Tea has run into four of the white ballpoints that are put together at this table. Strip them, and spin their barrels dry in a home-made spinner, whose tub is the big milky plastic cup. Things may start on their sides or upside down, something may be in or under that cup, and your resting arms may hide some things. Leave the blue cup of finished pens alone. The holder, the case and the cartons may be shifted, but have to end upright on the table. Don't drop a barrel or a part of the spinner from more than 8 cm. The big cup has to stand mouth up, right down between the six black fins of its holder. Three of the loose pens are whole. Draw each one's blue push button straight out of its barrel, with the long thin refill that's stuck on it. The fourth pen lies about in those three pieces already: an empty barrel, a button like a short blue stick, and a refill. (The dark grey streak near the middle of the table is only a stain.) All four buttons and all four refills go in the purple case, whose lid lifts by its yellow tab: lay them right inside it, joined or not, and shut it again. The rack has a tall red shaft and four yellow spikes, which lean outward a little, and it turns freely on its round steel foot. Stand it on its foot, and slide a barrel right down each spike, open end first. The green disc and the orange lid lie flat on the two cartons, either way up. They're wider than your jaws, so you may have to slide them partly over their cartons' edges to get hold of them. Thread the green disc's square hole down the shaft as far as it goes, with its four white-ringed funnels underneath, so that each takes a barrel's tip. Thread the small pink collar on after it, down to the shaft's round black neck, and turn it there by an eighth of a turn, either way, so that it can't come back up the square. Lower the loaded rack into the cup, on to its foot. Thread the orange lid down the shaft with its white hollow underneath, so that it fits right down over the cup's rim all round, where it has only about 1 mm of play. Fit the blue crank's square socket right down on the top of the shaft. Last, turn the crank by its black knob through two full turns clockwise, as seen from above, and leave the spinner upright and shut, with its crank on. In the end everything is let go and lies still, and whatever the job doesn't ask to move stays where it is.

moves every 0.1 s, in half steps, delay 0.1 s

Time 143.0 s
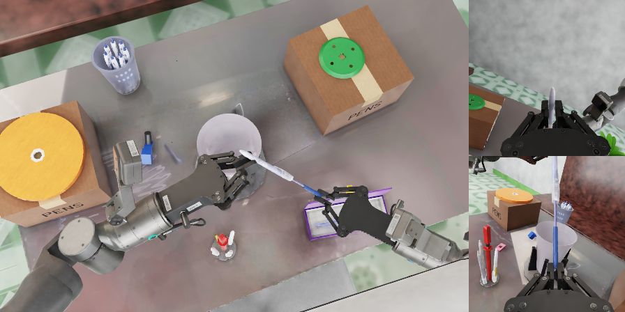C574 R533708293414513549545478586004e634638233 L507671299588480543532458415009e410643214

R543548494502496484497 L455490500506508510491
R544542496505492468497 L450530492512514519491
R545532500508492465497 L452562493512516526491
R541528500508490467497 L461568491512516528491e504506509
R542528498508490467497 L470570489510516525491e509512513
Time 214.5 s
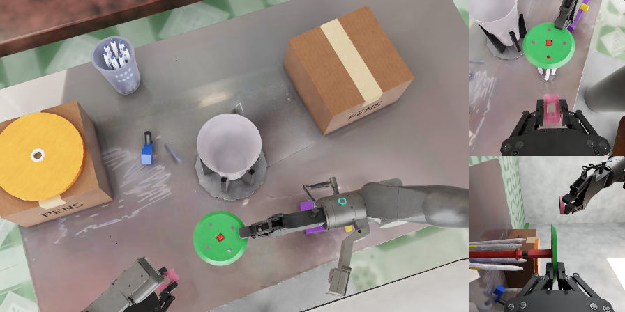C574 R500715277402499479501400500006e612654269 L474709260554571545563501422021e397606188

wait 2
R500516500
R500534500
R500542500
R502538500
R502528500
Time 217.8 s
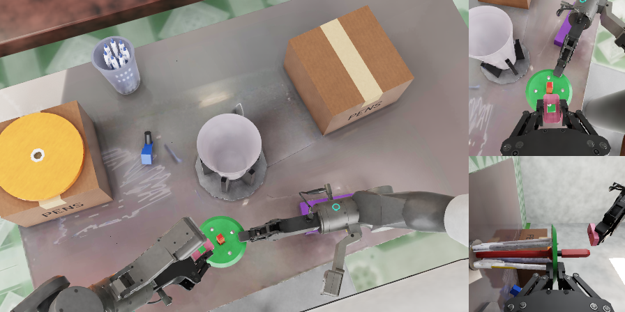C574 R500728277402499479501400500006e601660269 L488710272557571541560499420021e399623197

L503500505
hold
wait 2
L511502513
L524502520
L528500521
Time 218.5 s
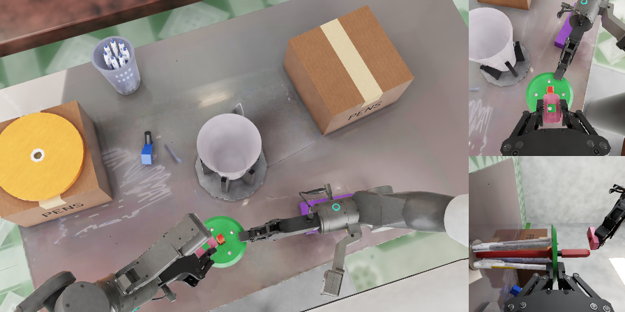C574 R500728277402499479501400500006e601660269 L490711274556571541560499420021e400625198

L521502515
L515502514
L512502511
L508504508
L505508505
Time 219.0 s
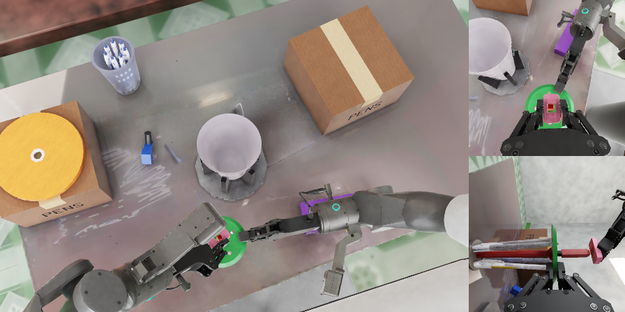C574 R500728277402499479501400500006e601660269 L494711277557571541560499420021e402630201

L503506503
L502508500
L502512499
L502514499
L501510496
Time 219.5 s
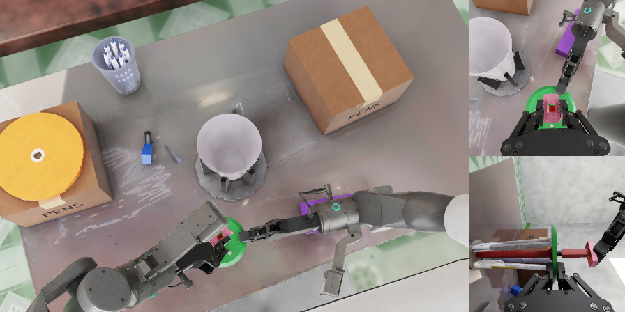C574 R500728277402499479501400500006e601660269 L495713278557571542560499420021e402631202

L500504498
hold
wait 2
L500520498
L500536498
L500532498
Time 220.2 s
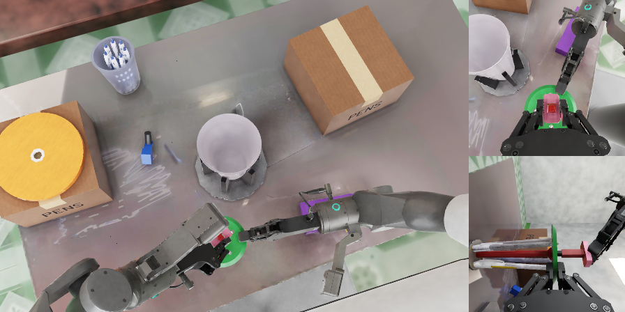C574 R500728277402499479501400500006e601660269 L495716278557571542560499420021e403633202

L500526498
L500522498
L500522498
L500518500
L500514500
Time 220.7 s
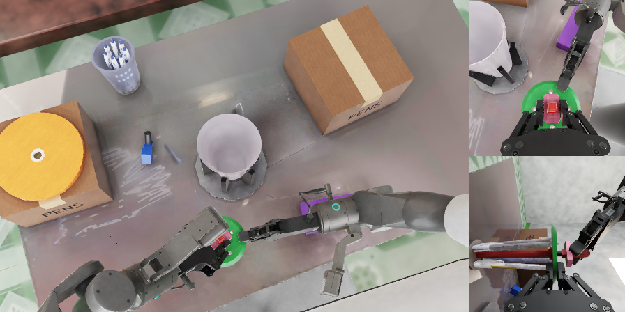C574 R500728277402499479501400500006e601660269 L495722278557571542560499420021e405635203

L500512498
L500512498
L500512500
L500512500
L500506500
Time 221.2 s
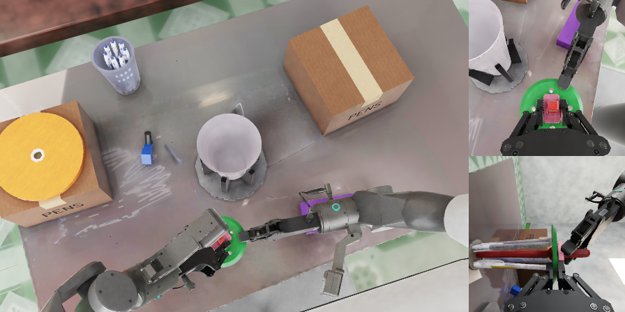C574 R500728277402499479501400500006e601660269 L495725278557571542560499420021e405637204

L502502499
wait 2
L500500498498518500490
L503500497498534500490
L500502500500538500490
L500500500502536500490
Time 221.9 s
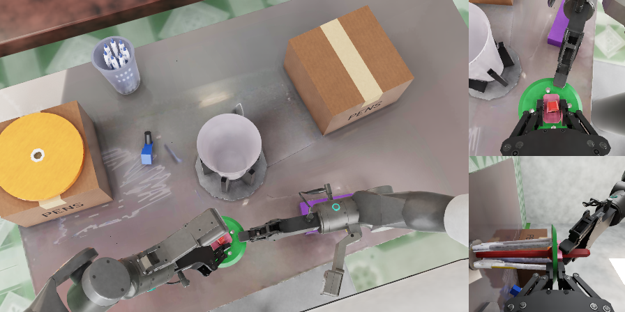C574 R500728277402499479501400500006e601660269 L495726277563571532547498412021e405636207

L500500500500536500490
L500502500500538500490
L500502500500538500490
L500500500500538502490
L498500500500538502490
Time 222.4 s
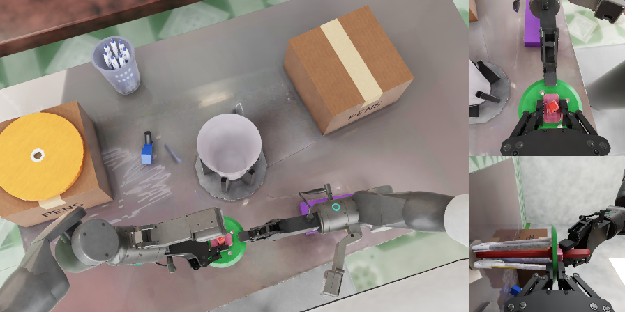C574 R500728277402499479501400500006e601660269 L495726277570571509515499401021e406637216

L500500500500538500490e516514537
L500500500500536500490e520516538
L500500500500536500490
L500500500500522500490
L501500502500506500490
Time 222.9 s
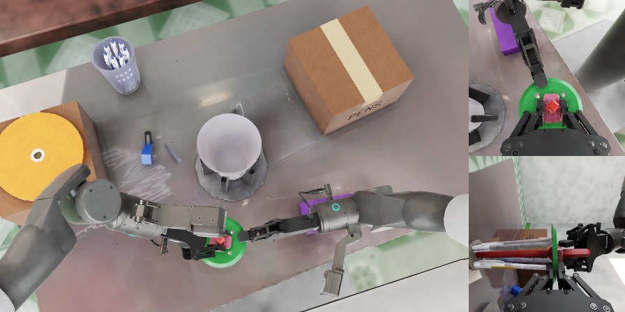C574 R500728277402499479501400500006e601660269 L495726276569571487483499401021e410639226

L500500498
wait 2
R500500500498500500520 L500500500500500500523
R500500500498500500520 L500500500500500500523
R500498500500500502517 L498500500500500500520
R498492501 L498500500500500500505
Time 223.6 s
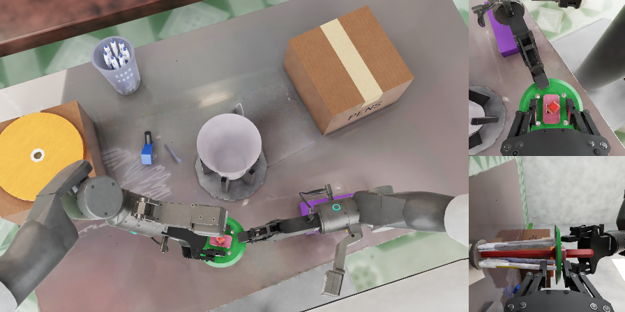C574 R501730276402500479499400501023e601660269 L495726276569571486482499402040e410639227

R496490501
R493488502
R493488502
R515488508500500502500 L489472502
R534488512498502501500 L481444504
R547488517 L475428510
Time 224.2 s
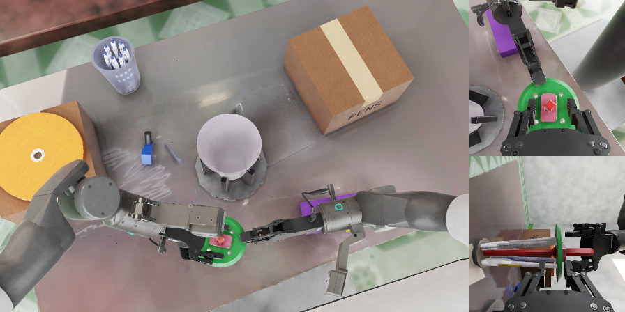C574 R502730277402501479499400500025e601660269 L495724275569571486482498402043e410639226

R526488510 L484452508
R514488510492506492500 L471464518502492500500
R509484513485510484500 L455462524500482500500
R505478512490506491500 L462472522500486502500
R496472509490506491500 L462490528500478502500
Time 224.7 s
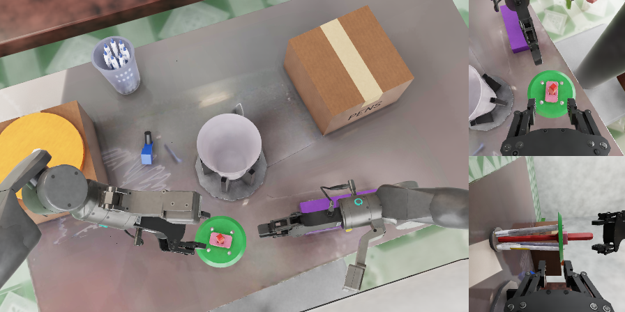C574 R510730280402508483490401506025e610656269 L487712278570571490488498401043e404632222

R494472515487510487500 L454498536500468502500
R494464515483512484500 L439506541500460502500
R489464512483512484500 L443508542500460502500
R485460511483512484500 L443512540498460501500
R485460511483512484500 L445510540498460501500
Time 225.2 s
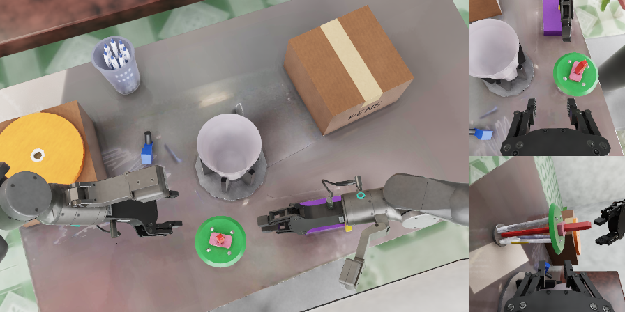C574 R511727283403523489475405519025e619649268 L476712288569572509515498401043e401628215

R483460510485510484500 L443510540500460502500
R482462508486510482500 L445510540500462502500
R478462507484510482500 L444512538500462502500e502506474
R476462505483510484500 L444510538500462502500e502508474
R474464504485510484500 L444510536500460500500
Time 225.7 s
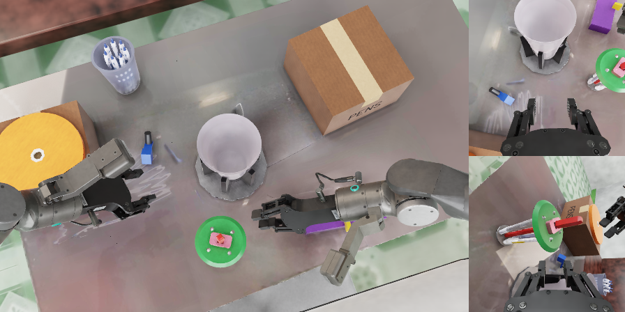C574 R508722284410544493457418538025e626643268 L461714299560573534551498414043e400627209

R472464504486510482500 L444510536500460500500
R473462502484508482500 L441510531500460502500
R473460502483508484500 L441508531500462502500
R472462504483508484500 L443506532502462500500
R471462501483508484500 L443506532502462500500
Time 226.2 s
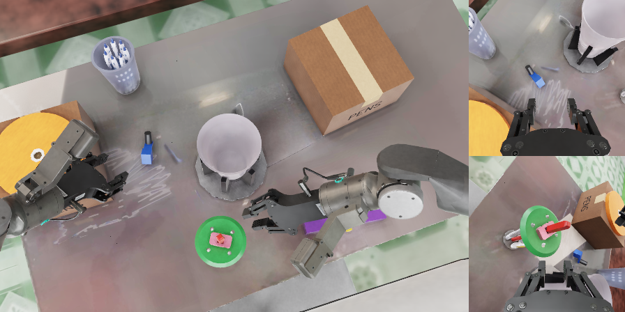C574 R505718283421561491445436553025e626642270 L446716309543573553578499438043e401628205

R472460504485508484500 L442508527500462500500
R473460502486508482500 L442506529500460500500
R473460502486508482500e472522512 L444506528502460500500
R471460499483508484500e466524514 L446504526502462500500
R472464497483508484500 L446504526500462500500
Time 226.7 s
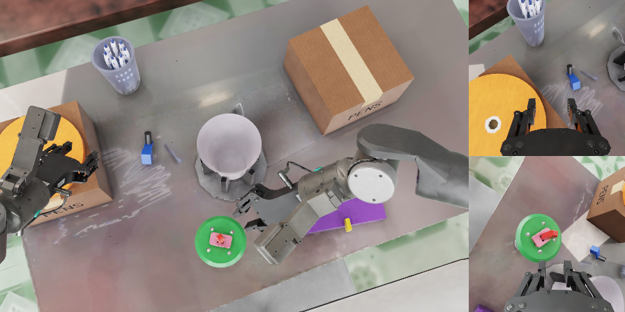C574 R502713282435574485438458566025e620645274 L431718316521572566595500469043e402630204

R472466495485508484500 L446502526502462499500e517530498
R471468493485508484500 L446502526502462499500e519534498
R472472489484508482500 L445504522500462498500
R479480495490504491500 L470500515500478500500
R479488493493504494500 L474500512500480500500
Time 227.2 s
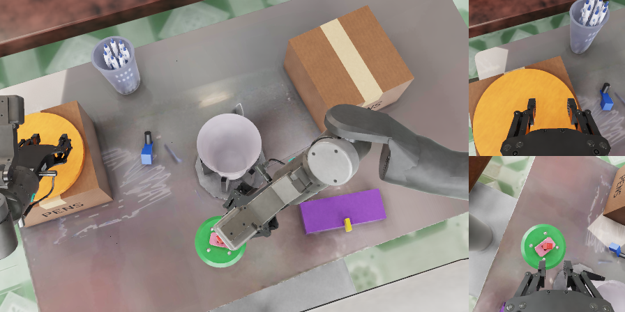C574 R498708280448582478437480575025e610649279 L417718322499571570600501501043e405636204

R481496491490506489500 L468500513500476498500
R476492488490504489500 L468500515502478499500
R484494496495504495500 L482500508502488500500
R485496494497504495500 L488500507500488500500
R487500493497504495500 L486498507500486498500
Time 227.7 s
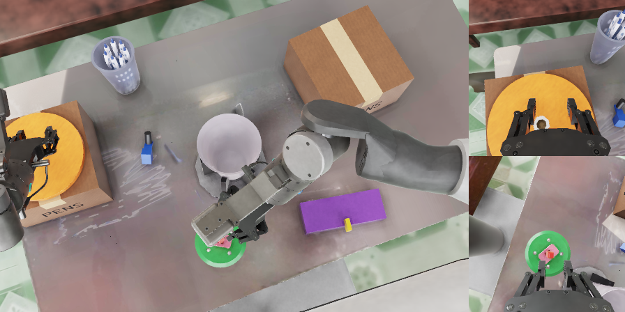C574 R495708277455585473438492578025e603651282 L410718325487571569599501517043e407639205

R483498494497502497500e481494520 L487498509500488498500
R486500497497502497500e485490521 L486498507500490500500
R487500501499502498500 L490498508500492500500
R488498497499502498500 L490498508502492499500
R489498495499502498500 L490498508500492498500
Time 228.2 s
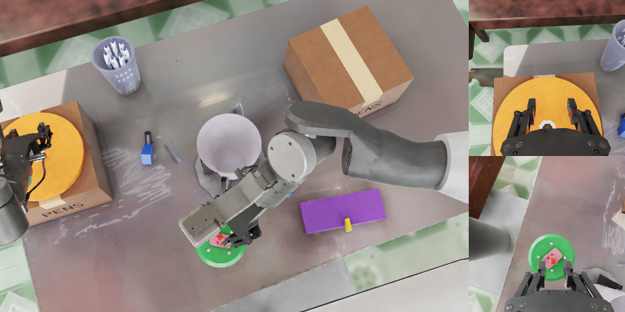C574 R493710276459586471440498580025e599651285 L406718326481571568596501526043e408641206

R487498495499502498500 L488498505500492500500
R490496500 L495498505
R491494502e498492510 L499498504
R493494502e500492508
R495496503
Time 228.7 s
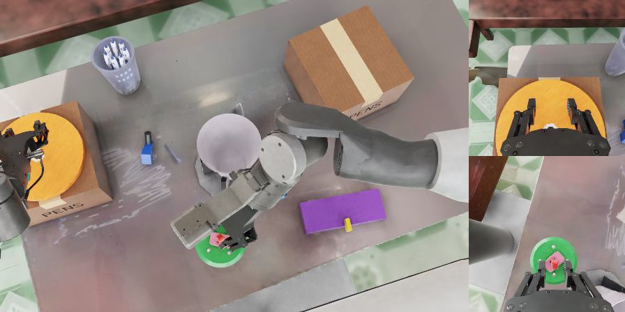C574 R492710275461587470440501580025e597651286 L405718326478571567595501530043e409642207

R495494503
R495494503
R495494503
R493494502
R493494502
R493494502
R496494501
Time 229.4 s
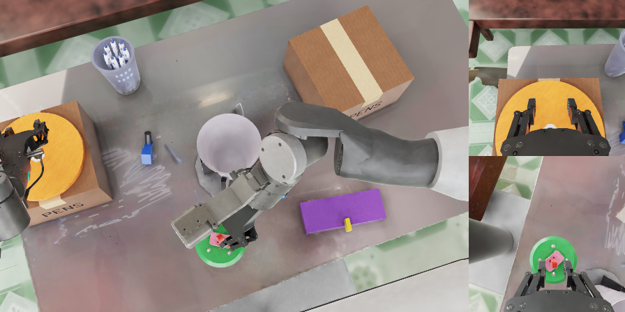C574 R492710275461587471441500580025e597651287 L405718327478571567595500530043e409642207

R496494501
R496496501
R496508501 L492508527
R496518501500502502500 L482516551
R499524498 L483518555
R497520497 L485516546
R496510499 L492510525
R496512499 L494514515
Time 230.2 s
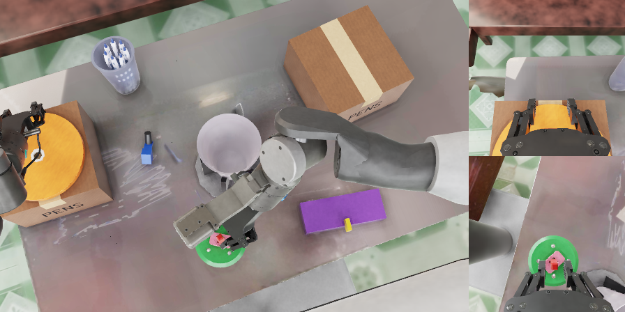C574 R492714275460587471441500581025e597652286 L401721337478571567595500531043e412645216

R496518499 L495522513
R496522499500502502500 L497524514
R494516499 L497518512
R496512499 L498514508
R494504499 L501508504
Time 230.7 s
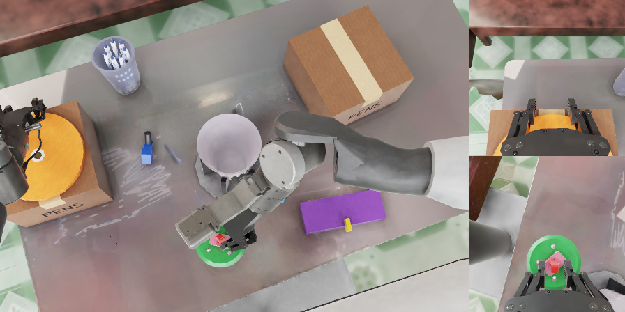C574 R492719275460587471442500581025e597653284 L400725340478571567595500531043e415647221

R496502499 L502508500
R494498499 L502512500
R496498499 L502514500
R496498499 L502514499
R496498499 L502510499
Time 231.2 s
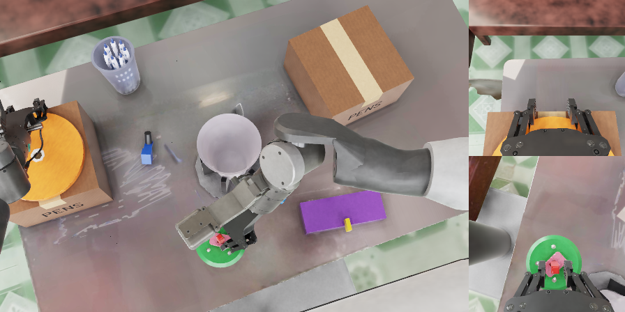C574 R492719275460587471442500581025e597653284 L400727341478571567595500531043e416648222

R496498501 L502508499
R496498501 L502504499
R496498499
R496498499
R496498499
R496498499
R496498499
hold
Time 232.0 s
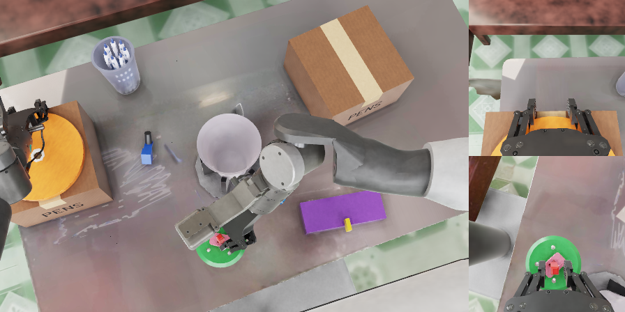C574 R492719275459587471442500581025e597653284 L400728341478571567595500531043e416648223

hold
hold
R500498500500500500474 L502502490
R500498500500500500474 L505502481
R500500502500500500485 L508502465
R500500502500500500490 L512500458
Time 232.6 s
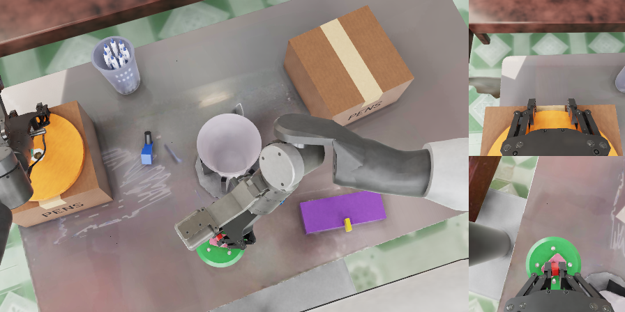C574 R492719275459587471442500581010e597653284 L401728338478571567595501530043e415648220

R500470502500500500490 L512502460
R500440502500500500490 L510502465
R497436503 L506500475
R497438520500502502490 L504500482
R500436533498504501490 L503498486
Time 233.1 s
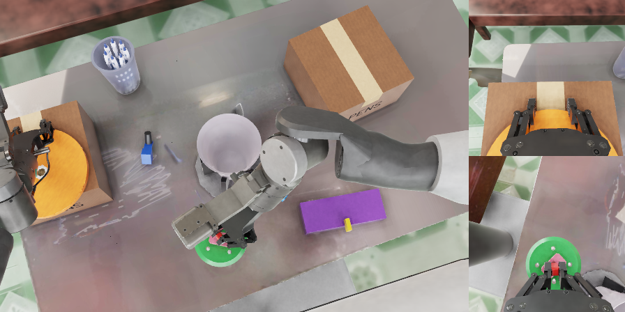C574 R492710275460587470442501581010e598651286 L403728330478571567595501530043e413647213

R497444536500504502490 L500498490
R499446537498506501490 L499486498
R501438537496506501490e504460536 L497474503
R499444539498506501490e505458538 L497472505
R502440544500506500490 L499464494504502509500
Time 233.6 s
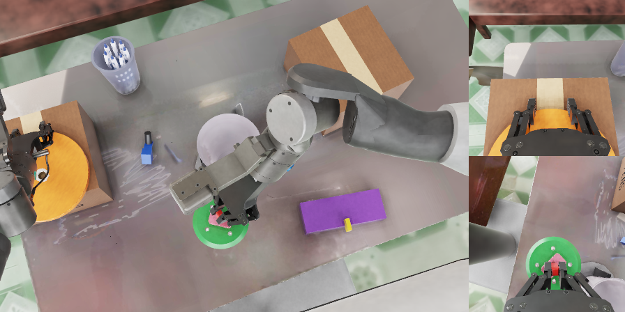C574 R492696282458585469446504584010e598645292 L404726329479571567595500530043e412645211

R506430543496506499490 L502454482504506519500
R502422550498508501490 L509466471504510526500
R502428550498508500490e506446534 L512484466504510528500e498496465
R503446540500506500490e507446532 L512498468504508519500e503502472
R504454550504508501490 L512500466504506519500
